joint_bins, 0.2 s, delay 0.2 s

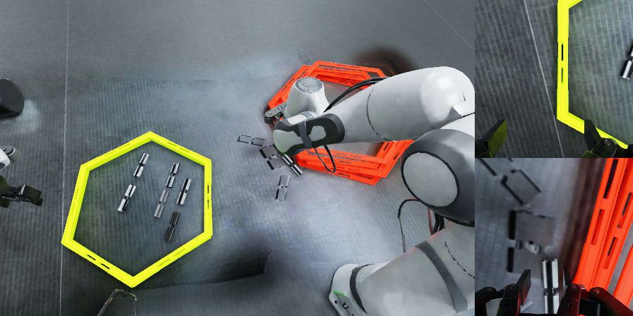R joints -4 14 5 -136 -2 150 -11, 504 -298 63, 0 0 -100, 23 -97 0, 43. L joints 31 11 -10 -115 3 126 37, 545 532 206, 0 0 -100, -30 -95 0, 88. Camera 122 43 925, 43 -16 -89, -35 -94 0

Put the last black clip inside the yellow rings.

128 128 128 128 128 128 128 120 128 128 128 128 128 128 128 255
